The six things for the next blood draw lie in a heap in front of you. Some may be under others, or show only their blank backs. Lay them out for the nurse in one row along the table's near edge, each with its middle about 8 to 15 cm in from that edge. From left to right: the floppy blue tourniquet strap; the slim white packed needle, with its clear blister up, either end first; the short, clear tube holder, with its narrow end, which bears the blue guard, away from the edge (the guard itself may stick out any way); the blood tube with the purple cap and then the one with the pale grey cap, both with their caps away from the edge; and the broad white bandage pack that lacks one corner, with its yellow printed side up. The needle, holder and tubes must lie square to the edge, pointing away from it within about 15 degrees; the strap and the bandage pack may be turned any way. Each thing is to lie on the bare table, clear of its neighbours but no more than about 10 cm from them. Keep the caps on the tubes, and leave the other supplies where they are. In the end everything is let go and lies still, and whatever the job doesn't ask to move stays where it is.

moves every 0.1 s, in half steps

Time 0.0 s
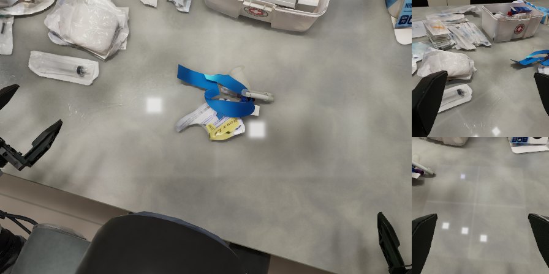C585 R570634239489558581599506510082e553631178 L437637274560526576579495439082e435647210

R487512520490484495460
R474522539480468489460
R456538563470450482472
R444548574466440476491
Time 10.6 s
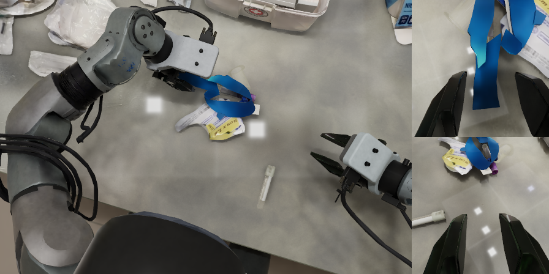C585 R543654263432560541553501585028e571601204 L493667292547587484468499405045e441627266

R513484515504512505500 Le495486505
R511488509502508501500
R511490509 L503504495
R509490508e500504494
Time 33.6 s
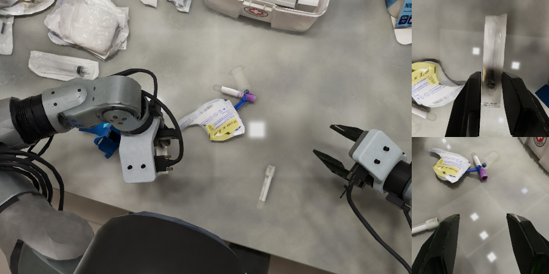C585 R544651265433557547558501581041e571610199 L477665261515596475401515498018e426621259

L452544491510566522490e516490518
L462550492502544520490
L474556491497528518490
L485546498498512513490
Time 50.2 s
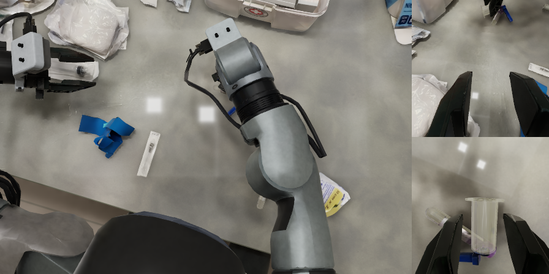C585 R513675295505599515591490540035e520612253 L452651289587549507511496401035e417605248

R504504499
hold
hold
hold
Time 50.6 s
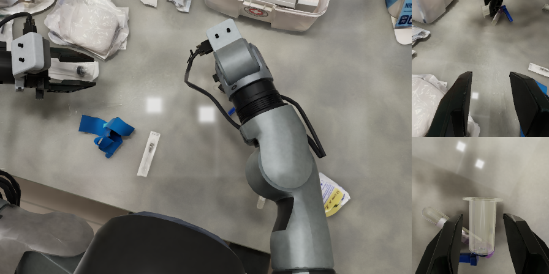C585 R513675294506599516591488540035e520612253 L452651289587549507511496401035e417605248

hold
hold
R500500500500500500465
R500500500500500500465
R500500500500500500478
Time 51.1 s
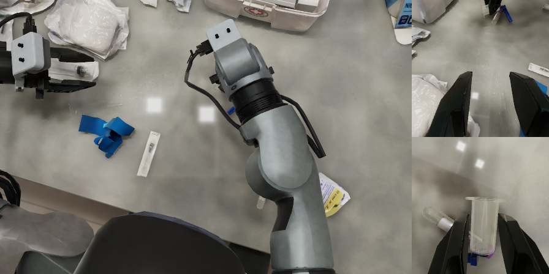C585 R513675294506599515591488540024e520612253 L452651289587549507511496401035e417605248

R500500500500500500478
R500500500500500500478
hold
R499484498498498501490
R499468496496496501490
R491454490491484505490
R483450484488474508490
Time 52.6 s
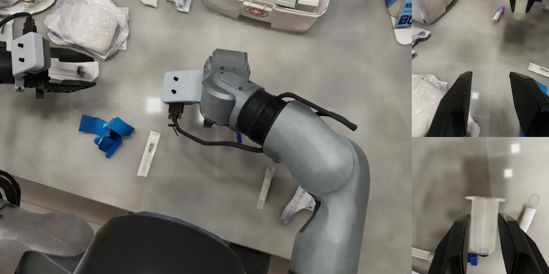C585 R500666275492598483505518598023e530601254 L452651289587549507511496401035e417605248

R463496438486396516490
R465494437487398518490
R465492437488398522490e506512500
R466490439488398522490e502516499
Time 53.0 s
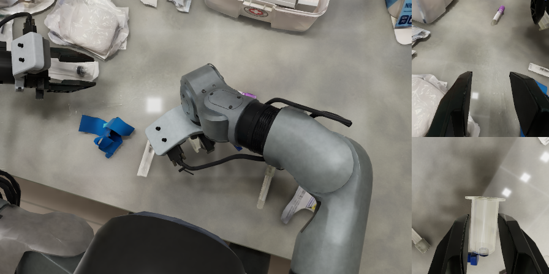C585 R495667263498595469446525580023e530601254 L452651289587549507511496401035e417605248

R465490441488400524490
R465490443488404522490
R471504450487422518490
R476516461488440516490
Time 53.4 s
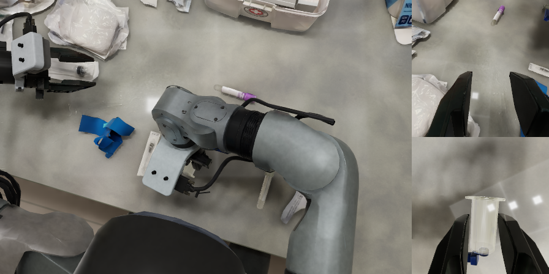C585 R490667253507592462410522538023e528605254 L452651289587549507511496401035e417605248

R485532477493466510490
R492542486495484505490
R494538493497496505490e485516498
R493530498e485510498
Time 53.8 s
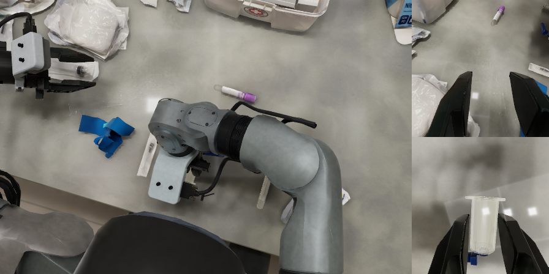C585 R490674250510592461406521526023e525610254 L452651289587549507511496401035e417605248

R493518498
R491508496497504505490
R489500497497504505490
R489498497497502505490
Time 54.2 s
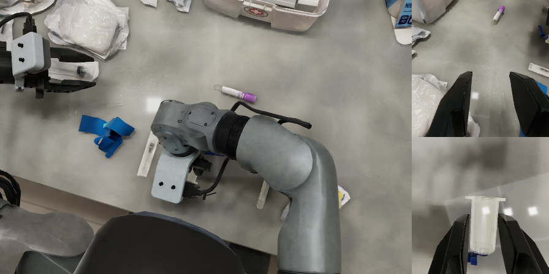C585 R491676250510592461406521526023e524610254 L452651289587549507511496401035e417605248

R489498497497504505490
R489496497497504505490
R489496497497504505490
R491496496497504503490
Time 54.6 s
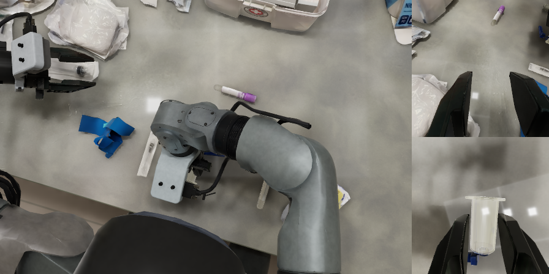C585 R490676250509591461406521526023e524610254 L452651289587549507511496401035e417605248

R491496498
R494498500
hold
hold
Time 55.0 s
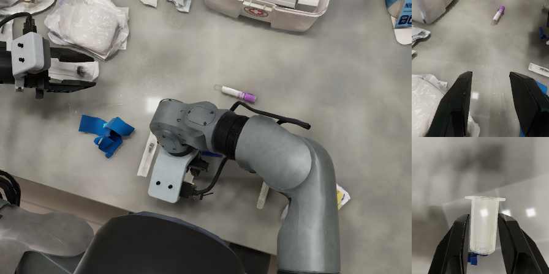C585 R489676250508591460406520527023e524610253 L452651289587549507511496401035e417605248

hold
R500500500500498500518
R500500500500500500518
R500500500500500500515
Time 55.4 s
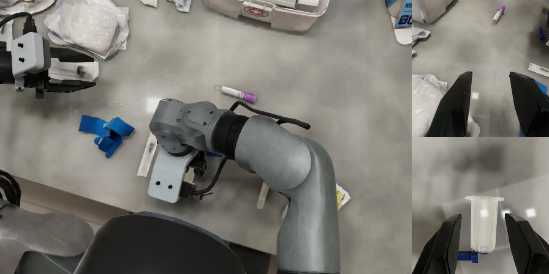C585 R489676250508591460406520527039e524610253 L452651289587549507511496401035e417605248

hold
hold
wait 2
R501484504
R500470508502502501500
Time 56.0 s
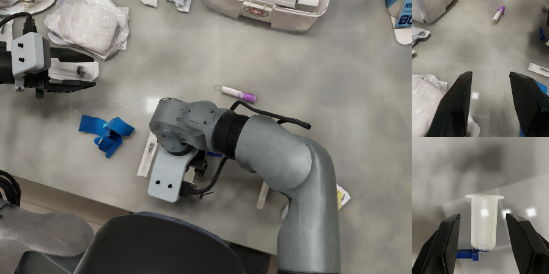C585 R489675250508591460406520528040e524609254 L452651289587549507511496401035e417605248

R501456518503510503500
R503452524504520505500
R511458538506540507500
R518464547508554506500
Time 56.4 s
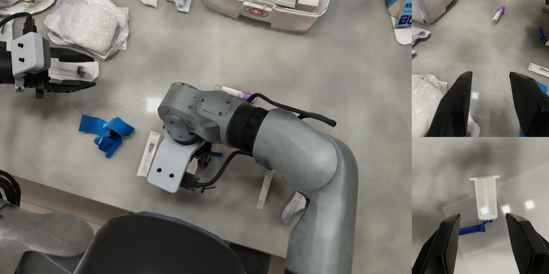C585 R491668256500593462411517543040e529604254 L452651289587549507511496401035e417605248

R525476557509572508500
R531486566510584507500
R539494572510592505500
R542498573509594504500
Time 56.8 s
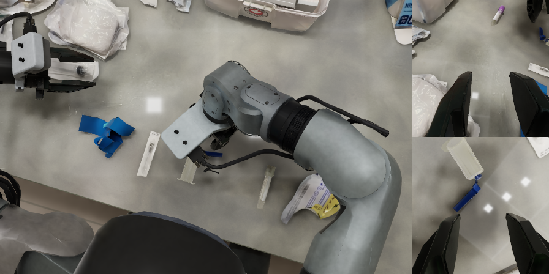C585 R498666267480594473443511581040e539601252 L452651289587549507511496401035e417605248

R544498575509596504500
R545498577510596505500
R546502574512592505500
R546504572511588503500e527524486
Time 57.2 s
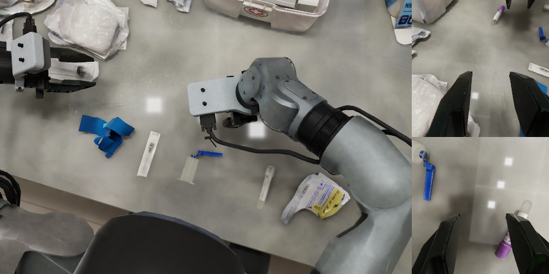C585 R505667279467594492495506600040e546602249 L452651289587549507511496401035e417605248

R541506563511572501500e518526491
R534504555511558501500
R524498541510536499500
R516496527508522498500
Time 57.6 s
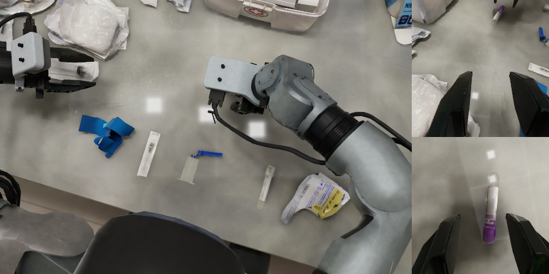C585 R510668286467594506526503597040e548606248 L452651289587549507511496401035e417605248

R509496516506510498500
R505496511504504499500
R502496508
R502494508
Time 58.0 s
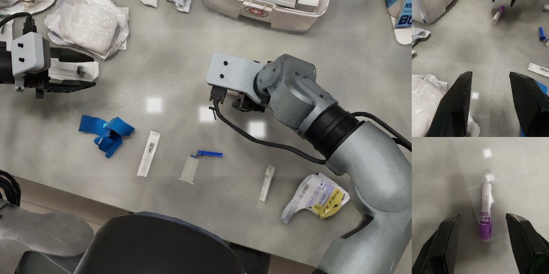C585 R511669287468594508529502596040e548606248 L452651289587549507511496401035e417605248

R500494506
R502494506
R502496506
R502496506
R502496506
R501498504
hold
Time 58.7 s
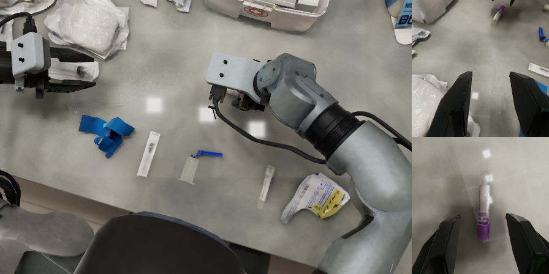C585 R511668287468594509529501596040e547606248 L452651289587549507511496401035e417605248

hold
hold
R501516502500502500490
R497530503499504498490
R495544504499504498494
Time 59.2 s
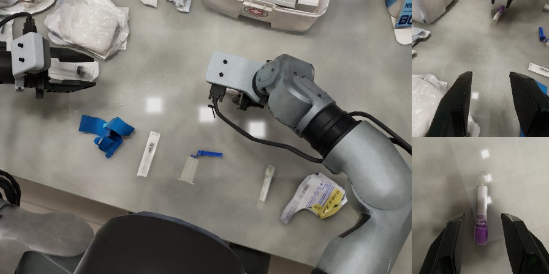C585 R511671288468594510530500595031e547608248 L452651289587549507511496401035e417605248

R492548502
R498540501
R496530499
R498520499
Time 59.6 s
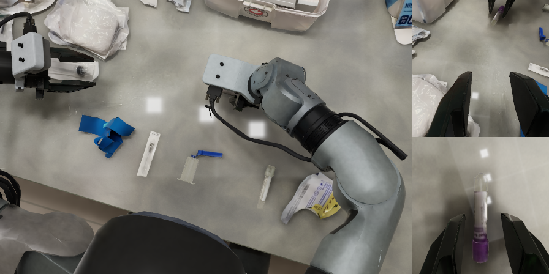C585 R510676289468594510531500595031e544611249 L452651289587549507511496401035e417605248

R499514496
R501510496
R498508494
R500508494
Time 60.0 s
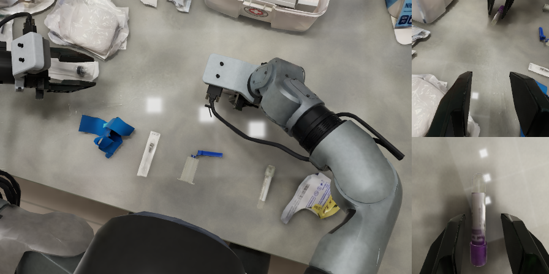C585 R510677289468594511531499595031e544612249 L452651289587549507511496401035e417605248

R498508492
R498506492
R498504494
R499504496
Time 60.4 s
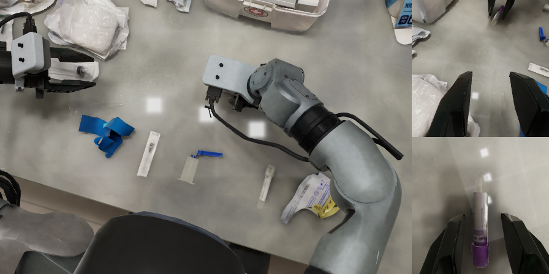C585 R510677289469594510531500595031e544612249 L452651289587549507511496401035e417605248

hold
hold
hold
hold
R499500498500500500470
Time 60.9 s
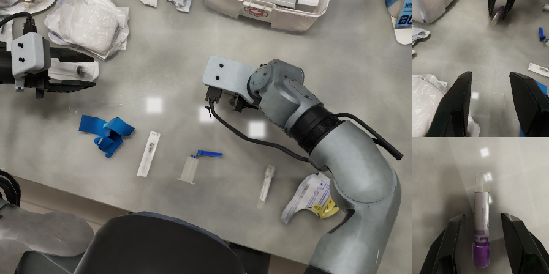C585 R510678289469594510531500595024e544612249 L452651289587549507511496401035e417605248

R499500498500500500470
R502500499500500500483
R502500501500502500490
R502500501500502500490
R502500501500502500490
R501484498500498500490
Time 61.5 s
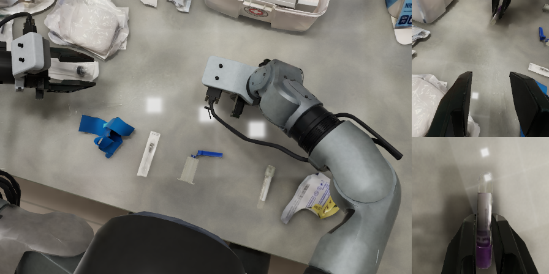C585 R510678288469595510531500595011e544612249 L452651289587549507511496401035e417605248

R505470495500494500490
R503454480499476502490
R498446465497460503490
R494456441497430503490
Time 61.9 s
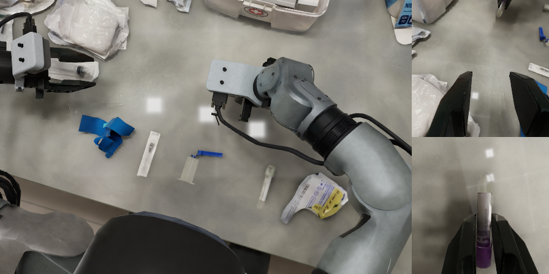C585 R511671285467594504517501599011e548607248 L452651289587549507511496401035e417605248

R493468425498412501490
R495480410500396500490
R498486405500392500490
R499490402500388500490e522502483
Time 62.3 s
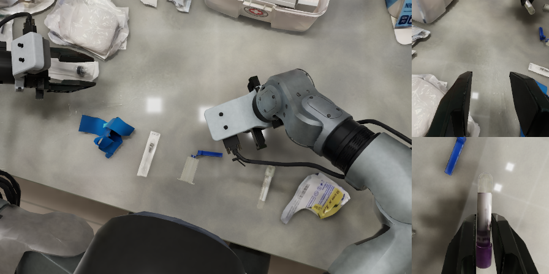C585 R511667270470594484460503592011e553603245 L452651289587549507511496401035e417605248

R502490404501388502490e517508487
R502490412503392503490
R503490416504396505490
R504506428501416504490
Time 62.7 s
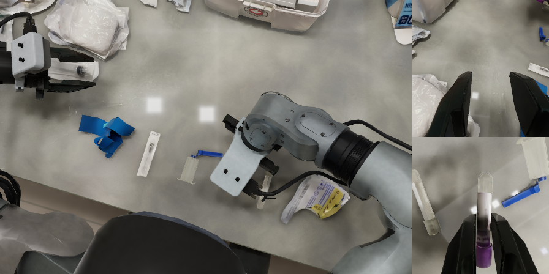C585 R510667254482594469414500551011e554605244 L452651289587549507511496401035e417605248

R506520440499432504490
R504536463499460502490
R501546475498476501490
R501544489500490500490
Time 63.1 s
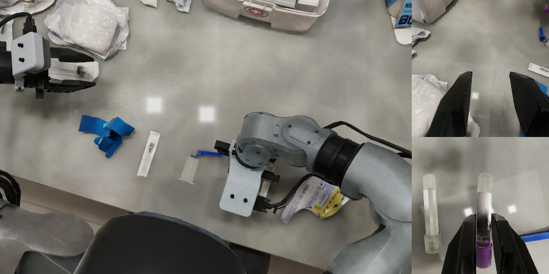C585 R511673247489593465404500529011e553608244 L452651289587549507511496401035e417605248

R500536494e497532497
R501522496e499524496
R498510501
hold
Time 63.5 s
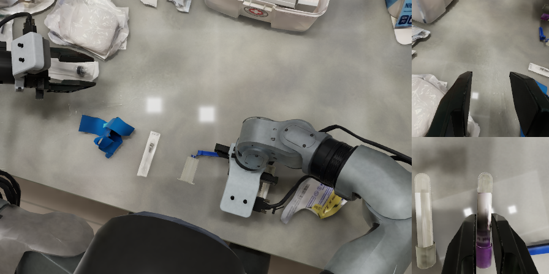C585 R511677247489593466404499529011e553612244 L452651289587549507511496401035e417605248

hold
R497500497
R497500497
hold
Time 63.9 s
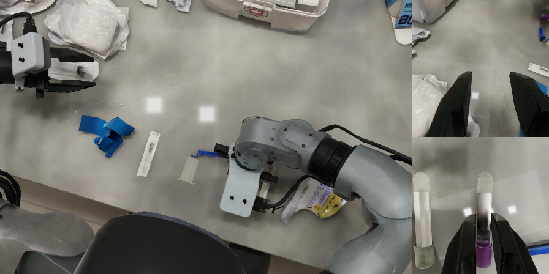C585 R511677247489593466404499528011e553612244 L452651289587549507511496401035e417605248

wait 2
R499500498500500500518
R499500498500500500518
R500500500500500500514
hold
